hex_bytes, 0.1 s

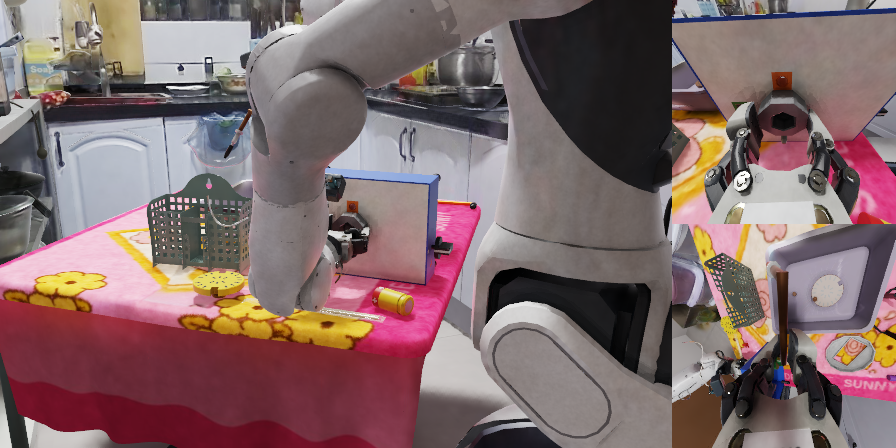R -118 151 1260, -43 90 -5, 41 25 88, 10. L 23 306 1024, 36 -2 93, 93 0 -36, 61. Camera 395, 0 28 96, 100 0 0

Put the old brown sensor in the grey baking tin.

7EB8108C27B38387ABFFF800800800800800800D6A
